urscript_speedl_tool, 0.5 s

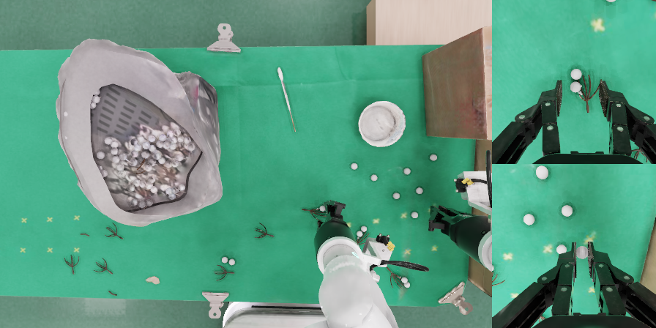R 358 827 -179, 1 100 4, 100 -1 3, 13. L 127 854 -196, 4 100 8, -28 9 -96, 41. Camera 889, -6 99 -10, 100 6 0

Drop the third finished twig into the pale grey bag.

speedl(in_tool([0.000, 0.000, 0.000, 0.00, 0.00, 0.00]), a=5) # right
rq_move(255) # right
speedl(in_tool([-0.001, 0.002, 0.030, -0.01, 0.00, 0.00]), a=5) # left
rq_move(247) # left
